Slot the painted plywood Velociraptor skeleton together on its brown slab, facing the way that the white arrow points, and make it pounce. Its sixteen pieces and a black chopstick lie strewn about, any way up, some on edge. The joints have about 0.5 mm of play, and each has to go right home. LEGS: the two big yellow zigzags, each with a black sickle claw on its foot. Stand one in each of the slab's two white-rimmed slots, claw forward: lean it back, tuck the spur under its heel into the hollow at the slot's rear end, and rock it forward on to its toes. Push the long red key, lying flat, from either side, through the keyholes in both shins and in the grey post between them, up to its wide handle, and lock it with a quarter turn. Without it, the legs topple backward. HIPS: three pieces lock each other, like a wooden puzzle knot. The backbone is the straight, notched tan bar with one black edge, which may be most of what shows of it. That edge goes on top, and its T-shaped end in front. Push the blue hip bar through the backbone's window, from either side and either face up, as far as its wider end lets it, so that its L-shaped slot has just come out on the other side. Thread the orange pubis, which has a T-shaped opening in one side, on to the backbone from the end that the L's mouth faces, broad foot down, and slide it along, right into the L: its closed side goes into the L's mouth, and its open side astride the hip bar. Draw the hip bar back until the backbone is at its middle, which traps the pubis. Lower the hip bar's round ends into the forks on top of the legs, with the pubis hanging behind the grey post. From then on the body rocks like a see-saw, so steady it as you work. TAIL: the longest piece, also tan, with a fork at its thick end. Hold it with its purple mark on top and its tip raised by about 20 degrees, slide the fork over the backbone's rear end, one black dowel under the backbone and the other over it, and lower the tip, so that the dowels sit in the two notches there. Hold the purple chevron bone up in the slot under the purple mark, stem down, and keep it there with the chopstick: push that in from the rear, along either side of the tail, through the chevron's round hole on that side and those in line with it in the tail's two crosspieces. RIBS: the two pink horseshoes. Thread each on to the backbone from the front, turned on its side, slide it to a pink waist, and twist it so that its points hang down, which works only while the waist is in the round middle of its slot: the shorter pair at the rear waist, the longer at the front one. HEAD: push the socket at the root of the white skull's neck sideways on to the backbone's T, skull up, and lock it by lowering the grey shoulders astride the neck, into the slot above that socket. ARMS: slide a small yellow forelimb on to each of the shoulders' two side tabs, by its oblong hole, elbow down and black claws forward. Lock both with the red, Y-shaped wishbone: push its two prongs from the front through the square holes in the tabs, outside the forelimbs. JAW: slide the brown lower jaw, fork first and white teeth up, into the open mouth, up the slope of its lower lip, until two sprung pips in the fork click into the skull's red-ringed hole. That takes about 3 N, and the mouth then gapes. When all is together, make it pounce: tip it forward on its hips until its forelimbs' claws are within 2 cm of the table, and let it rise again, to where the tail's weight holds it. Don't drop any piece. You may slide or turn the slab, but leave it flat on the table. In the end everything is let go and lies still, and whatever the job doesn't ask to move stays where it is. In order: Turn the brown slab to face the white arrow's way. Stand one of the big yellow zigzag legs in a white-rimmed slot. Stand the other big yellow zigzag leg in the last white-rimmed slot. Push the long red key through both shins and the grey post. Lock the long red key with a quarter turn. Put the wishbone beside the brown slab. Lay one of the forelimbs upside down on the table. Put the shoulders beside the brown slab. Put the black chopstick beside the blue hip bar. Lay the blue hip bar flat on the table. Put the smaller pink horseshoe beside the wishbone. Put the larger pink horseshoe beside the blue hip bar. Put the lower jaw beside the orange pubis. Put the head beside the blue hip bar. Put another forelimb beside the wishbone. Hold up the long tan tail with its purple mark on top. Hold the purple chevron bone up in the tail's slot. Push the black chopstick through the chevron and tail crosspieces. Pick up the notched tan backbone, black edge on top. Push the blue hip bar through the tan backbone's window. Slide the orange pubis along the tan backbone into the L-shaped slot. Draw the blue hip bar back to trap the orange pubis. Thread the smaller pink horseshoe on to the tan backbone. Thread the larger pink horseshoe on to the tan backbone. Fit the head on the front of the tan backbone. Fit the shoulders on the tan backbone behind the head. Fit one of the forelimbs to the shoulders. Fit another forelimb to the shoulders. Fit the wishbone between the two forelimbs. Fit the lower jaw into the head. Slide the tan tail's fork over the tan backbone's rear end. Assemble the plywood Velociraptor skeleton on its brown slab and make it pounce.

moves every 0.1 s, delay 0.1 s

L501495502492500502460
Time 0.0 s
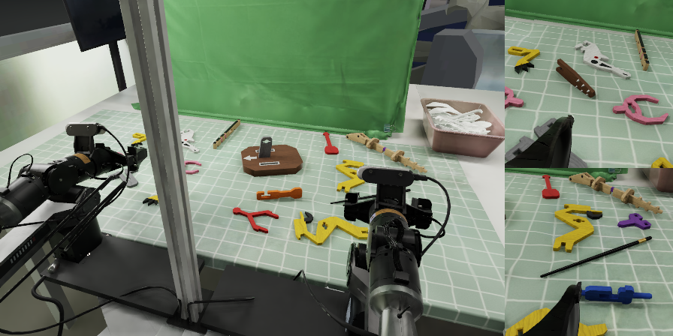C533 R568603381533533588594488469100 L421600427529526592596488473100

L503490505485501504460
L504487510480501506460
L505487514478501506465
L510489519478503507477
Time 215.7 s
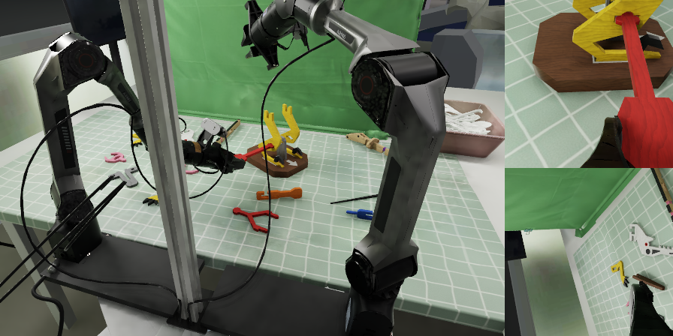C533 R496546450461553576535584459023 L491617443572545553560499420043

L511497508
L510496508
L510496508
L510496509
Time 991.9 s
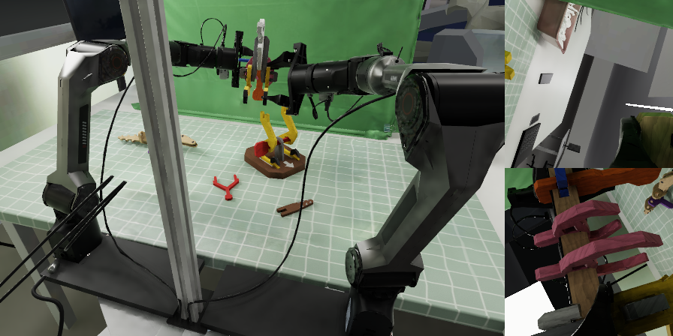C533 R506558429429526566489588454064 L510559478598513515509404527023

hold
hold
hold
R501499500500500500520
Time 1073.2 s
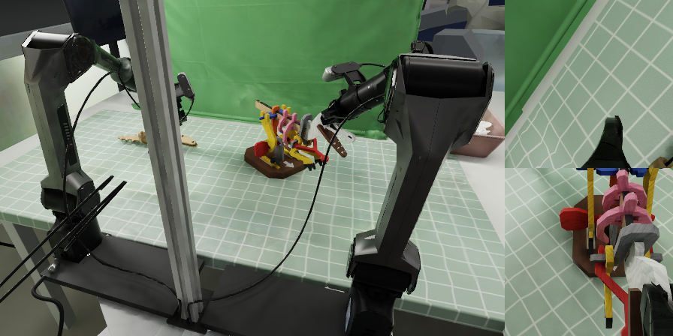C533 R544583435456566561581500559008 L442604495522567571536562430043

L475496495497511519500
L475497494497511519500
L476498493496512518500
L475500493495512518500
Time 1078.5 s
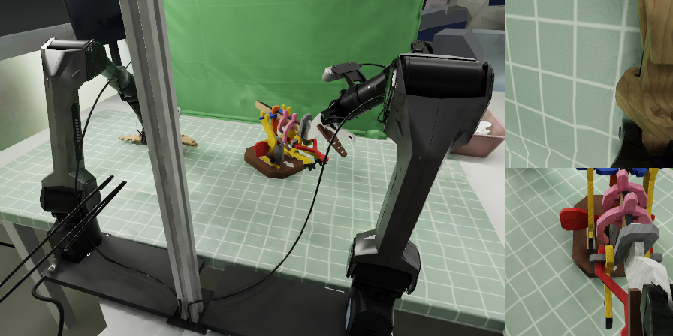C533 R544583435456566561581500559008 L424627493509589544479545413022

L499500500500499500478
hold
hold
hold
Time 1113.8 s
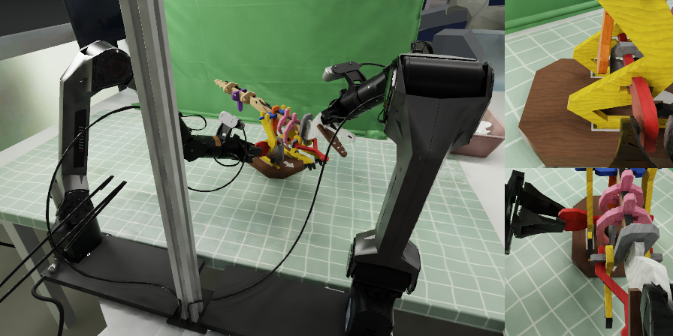C533 R544583435456566561581500559008 L504614454576535555559499419024

L505503503
L505503504
L504502503
L504502503
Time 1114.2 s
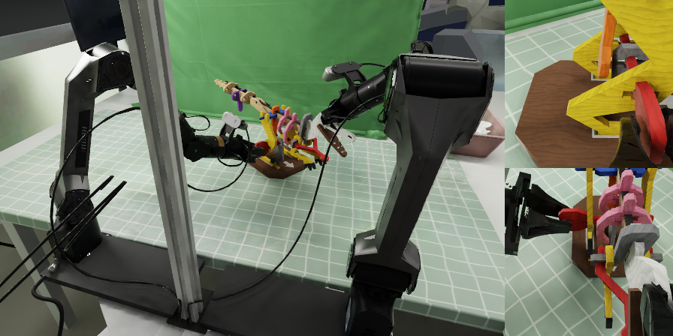C533 R544583435456566561581500559008 L506615456576535555559499419024

L505502503
L503502503
L502502501
hold
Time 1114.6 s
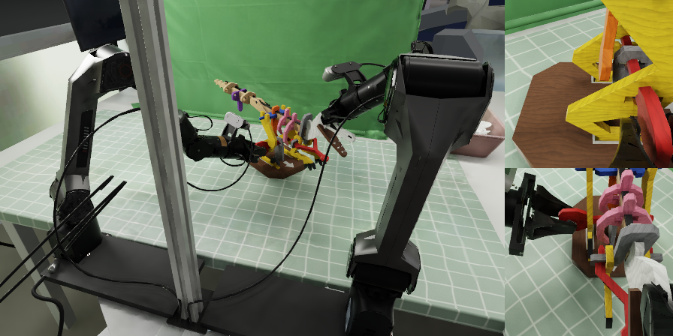C533 R544583435456566561581500559008 L507615457576535555559499419024

hold
hold
hold
L500500500500500500483
L500500500500500500483
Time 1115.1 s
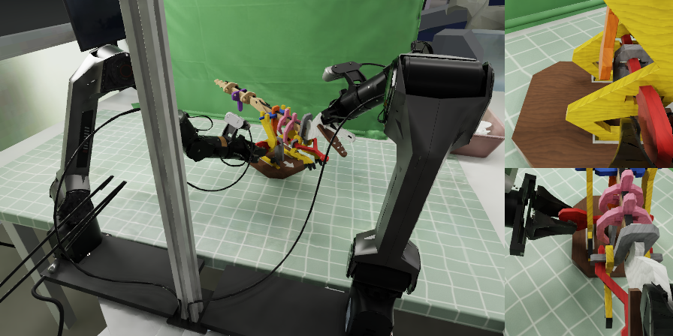C533 R544583435456566561581500559008 L507616457576535555559499419020

L500500500500500500492
hold
hold
hold
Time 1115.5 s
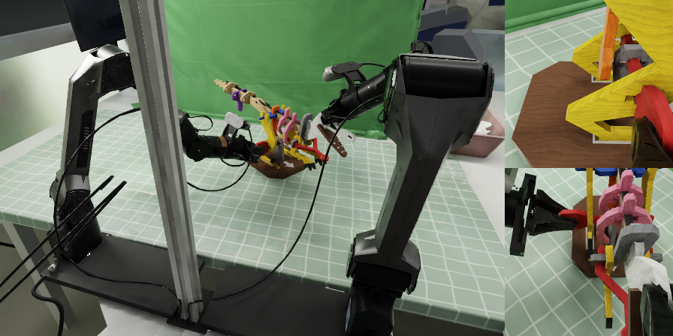C533 R544583435456566561581500559008 L507616457576535555559499419008

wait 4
L500500500500500500524
L500500500500500500524
L500500500500500500514
hold
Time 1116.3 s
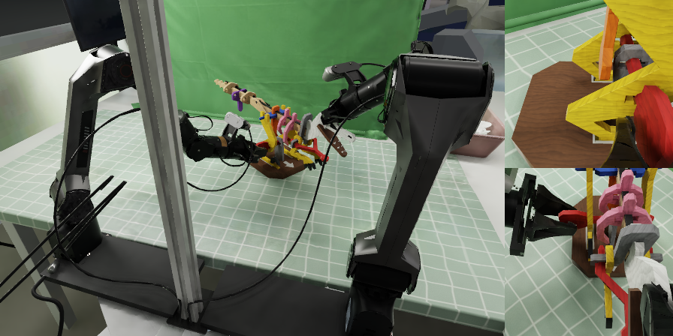C533 R544583435456566561581500559008 L507616457576535555559499419030

hold
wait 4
L488496491
L476492483
L477492484
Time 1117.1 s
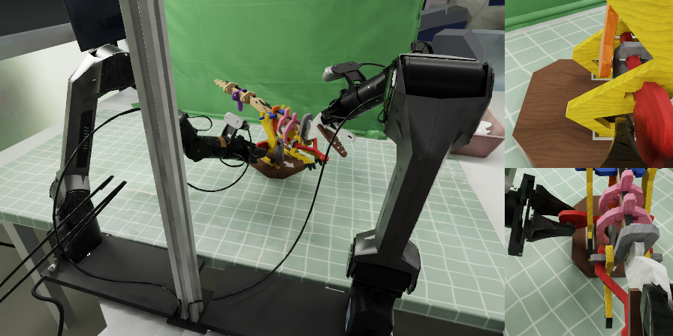C533 R544583435456566561581500559008 L505616455576536555559499419030

L479485480
L479479476502500497500
L483482481502499497500
L485479477505500493540
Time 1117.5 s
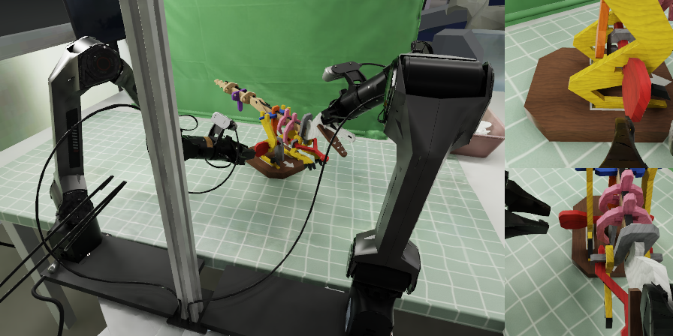C533 R544583435456566561581500559008 L498612449576536554559499419030

L485475472507499490540
L482470466509500488540
L481468465509499487536
L480468466509499488523
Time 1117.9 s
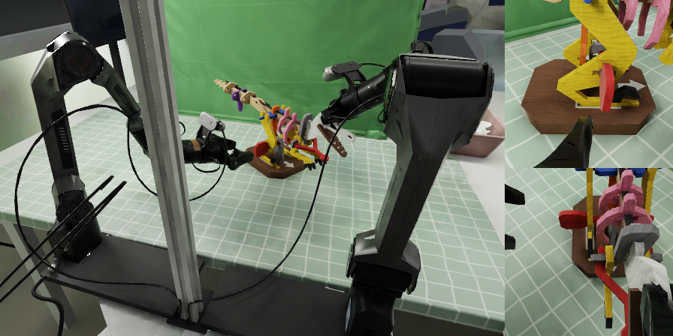C533 R544583435456566561581500559008 L493606439579526556558499419083

L479469466508499488509
L484478478506499492500
L490486490504498495500
L495493498502498497500
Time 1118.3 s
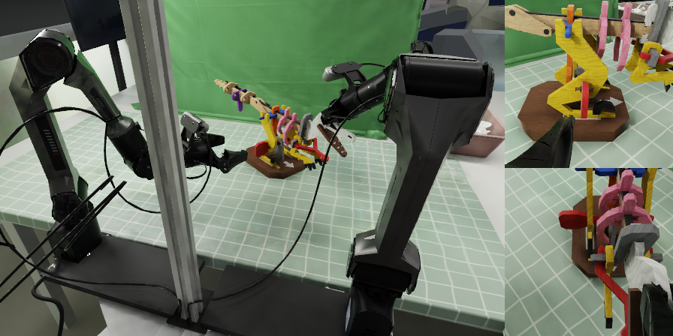C533 R544583435456566561581500559008 L488598430581514557558499419098

L497495499
L497496499
L497497499
L497497499
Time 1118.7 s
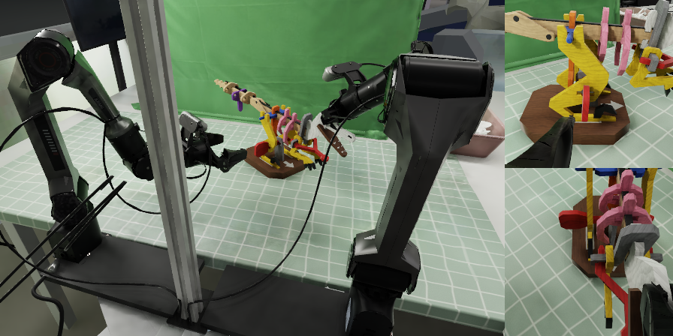C533 R544583435456566561581500559008 L488597430580513558559499419098

L498498499
hold
hold
hold
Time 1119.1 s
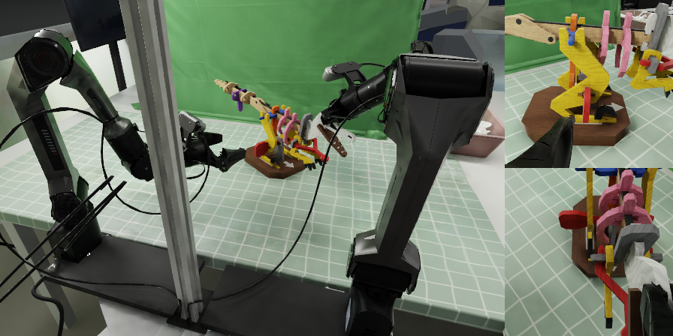C533 R544583435456566561581500559008 L487597430580512559559499419098

hold
R502508498
R504516497
R503523496
R505527497
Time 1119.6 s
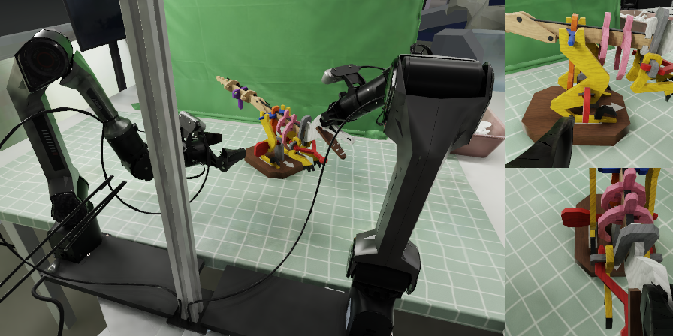C533 R544585434455566561580500560008 L487597430580512559559499419098

R505522498
R505522498
R505522498
R504523498
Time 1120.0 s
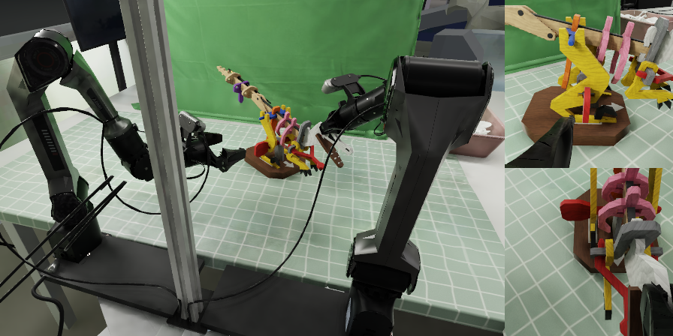C533 R544590434455565562580499560008 L487597430580512559559499419098

R504519498
R504518499
R503517499
R503518499
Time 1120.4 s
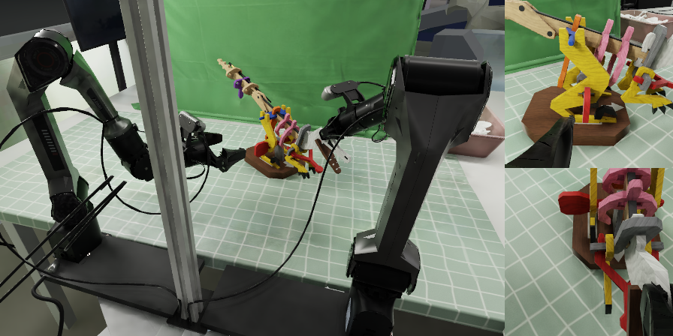C533 R544593433455565562580499560008 L487597430580512559559499419098

R503518499
R502518499
R502516499
R502514498
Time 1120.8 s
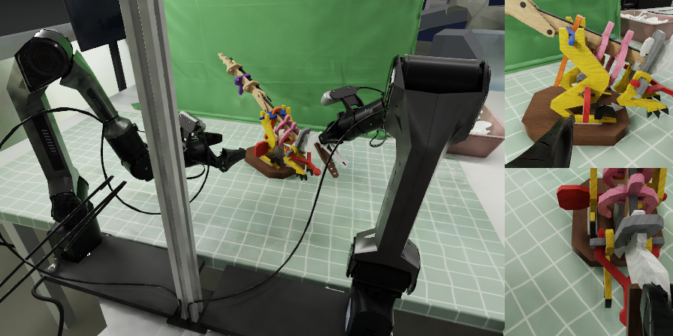C533 R544596434455565562580499560008 L487597430580512559559499419098

R502511498
R502510498
R502510498
R502509498
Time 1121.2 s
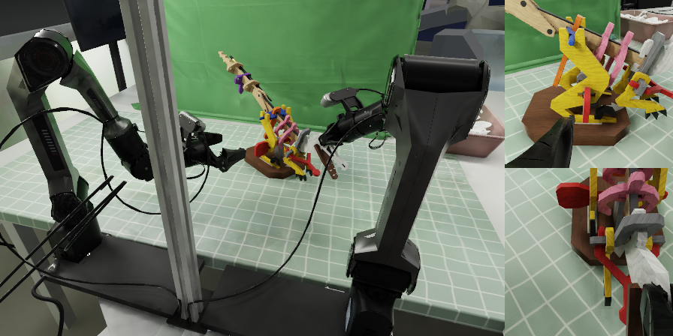C533 R544597434455565562580499559008 L487597430580512559559499419098

R502508499
R502505499
R501503499
hold
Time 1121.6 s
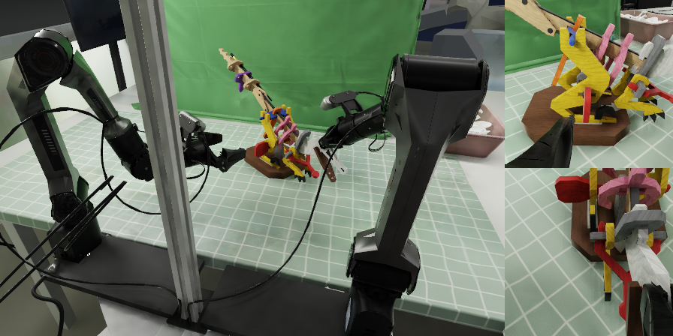C533 R544599433455565561581500559008 L487597430580512559559499419098

hold
hold
R502491500
R503482500
R502473501
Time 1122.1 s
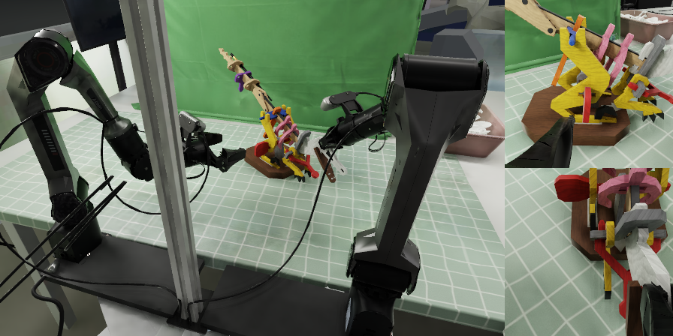C533 R545599433456566561581500559008 L487597430580512559559499419098

R499467501
R497463501
R496460503
R494459505
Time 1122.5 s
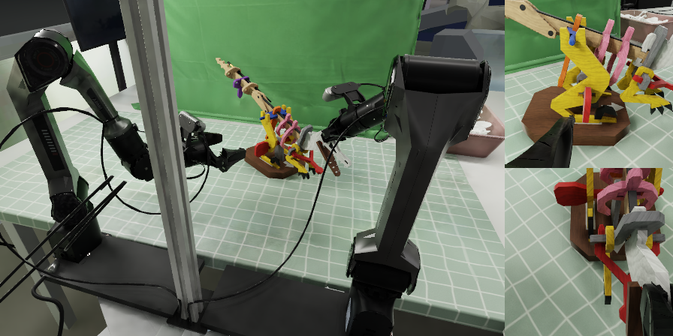C533 R546593433456568559581501559008 L487597430580512559559499419098

R493458506503499500500
R492462505503499500500
R492466505503499501500
R491469505504500501500
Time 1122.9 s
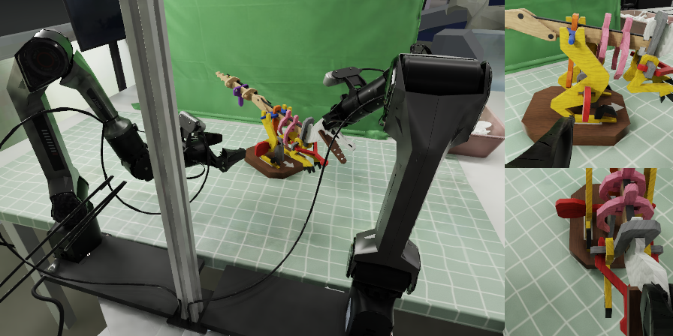C533 R546586435457569559581501559008 L487597430580512559559499419098

R491470505504500501500
R492474504504499501500
R493477502504499501500
R494480501504499501500
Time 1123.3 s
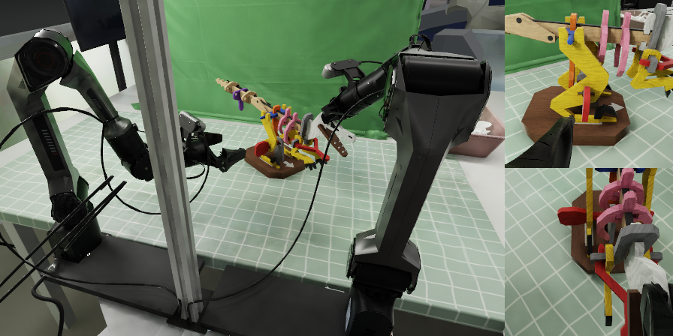C533 R545582436457569558581501558008 L487597430580512559559499419098

R494482501504499501500
R494482501504499501500
R494482501504499501500
R495485501504499501500
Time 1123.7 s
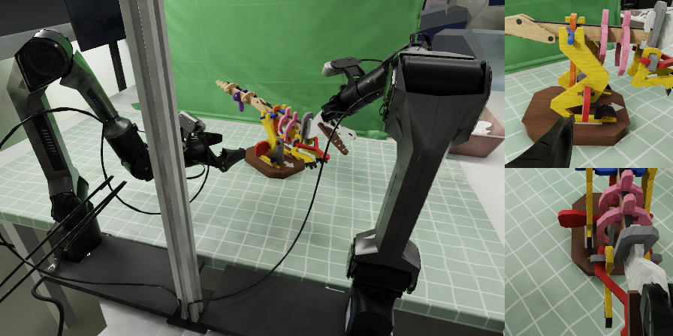C533 R544581436457568559581501558008 L487597430580512559559499419098

R496490501
R498495501
R499497500
hold
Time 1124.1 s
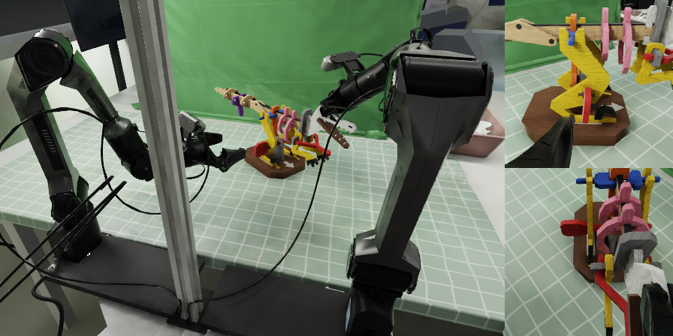C533 R543578436456567560581500559008 L487597430580512559559499419098

hold
hold
hold
hold
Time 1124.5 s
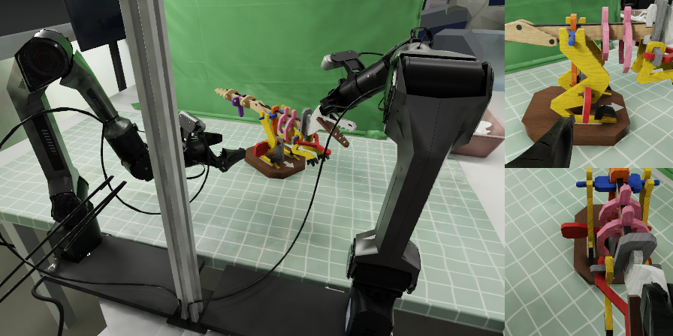C533 R543578436456566561581500559008 L487597430580512559559499419098

hold
R500501500500500499525
R500501500500500499525
R501502500500500499514
R501503500
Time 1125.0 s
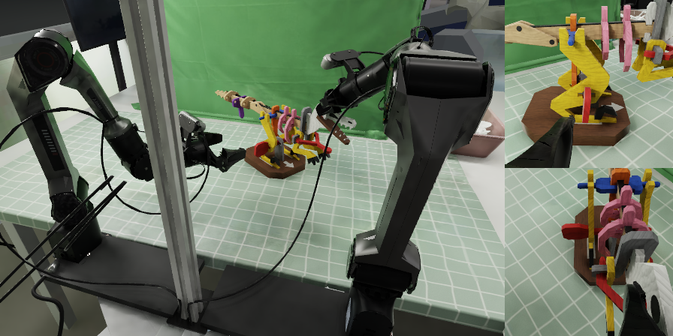C533 R543577436456566561581500559031 L487597430580512559559499419098

R501503500
R501503500
R501502500
R501502500
R501502500
R501502500
hold
R503490496
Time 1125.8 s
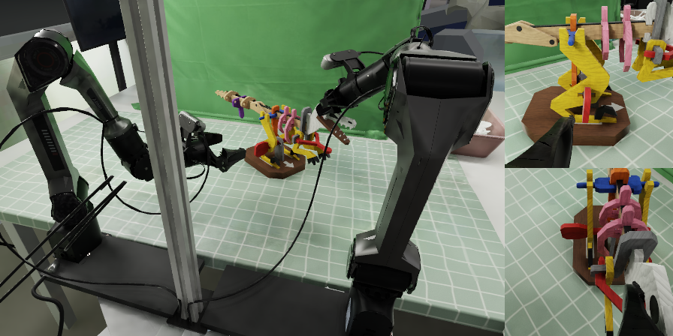C533 R543577436456566561581499559032 L487597430580512559559499419098

R506479492499500501500
R507469489
R509463486
R510463486504502499500
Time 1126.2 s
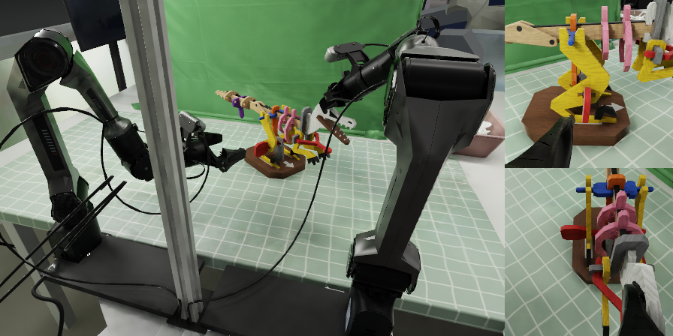C533 R545572435456566561581499559032 L487597430580512559559499419098

R511464486508504497500
R511464487512505496540
R512463488513506495540
R511464487513506495540
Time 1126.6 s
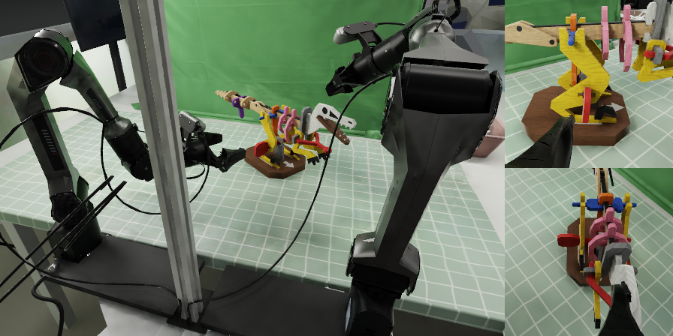C533 R548560430460562568582491556056 L487597430580512559559499419098

R510465487512506496535
R509466485512506496522
R508466485511506496508
R506476490508504498500
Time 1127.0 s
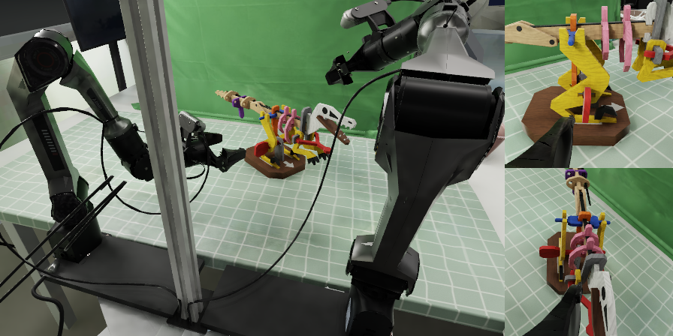C533 R551549425468555577584479549099 L487597430580512559559499419098

R504486495504502500500
R502493499
R501494500
R500495500
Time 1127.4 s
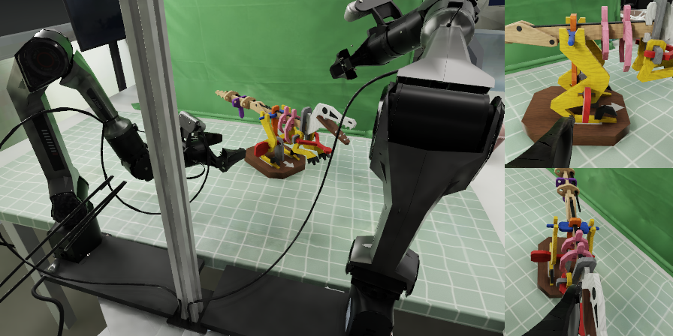C533 R552546423471552580585476546099 L487597430580512559559499419098

R500495500
R500496500
R499497500
hold
hold
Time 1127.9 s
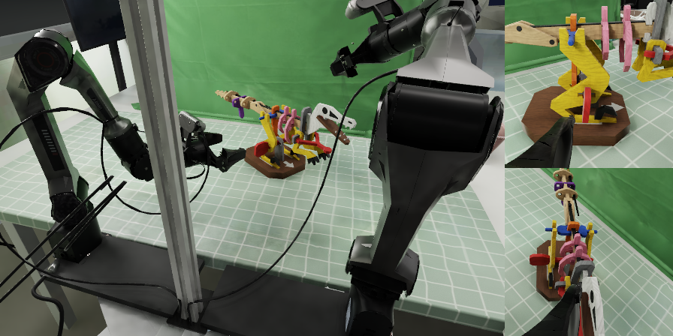C533 R552544424471551581585475546099 L487597430580512559559499419098

hold
hold
hold
hold
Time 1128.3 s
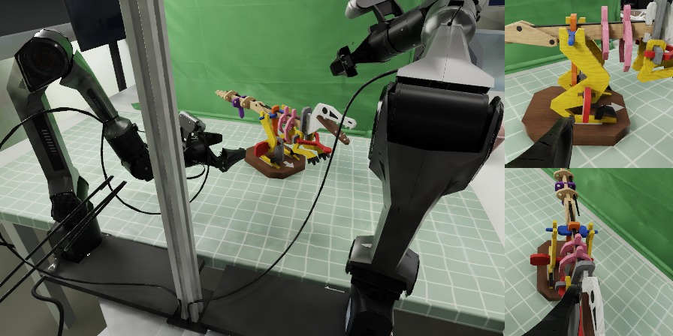C533 R552544423471551581585476546099 L487597430580512559559499419098

hold
hold
hold
hold
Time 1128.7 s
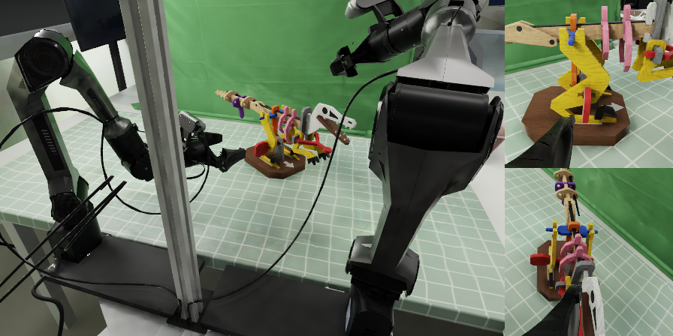C533 R552544423471551581585476546099 L487597430580512559559499419098

hold
hold
hold
hold
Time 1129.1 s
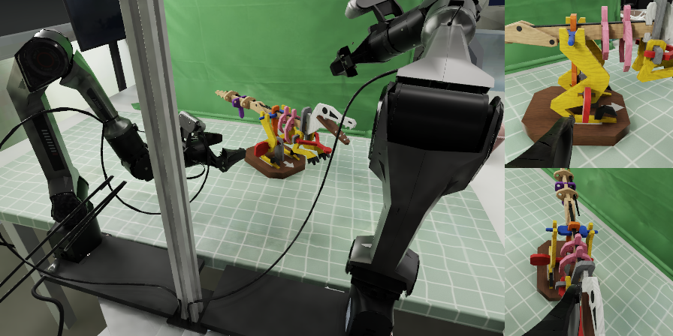C533 R552544423471551581585476546099 L487597430580512559559499419098

done
